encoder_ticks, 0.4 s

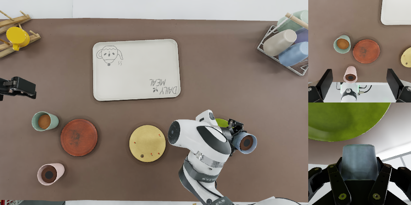R joints 24 10 9 -129 -40 94 -10, 395 -343 80, -9 -82 -57, 92 -29 26, 68. L joints -6 0 -2 -94 -3 87 -7, 525 361 327, -12 -4 -99, 4 -100 3, 88. Camera 443 -1 862, 12 -1 -99, 0 -100 1
2316,2166,2152,581,1591,3118,1929,68,1978,2044,2021,981,2019,3042,1966,88

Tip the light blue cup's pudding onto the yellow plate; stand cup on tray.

2376,2146,2200,575,1538,3139,2013,28,1978,2044,2021,981,2019,3042,1966,88
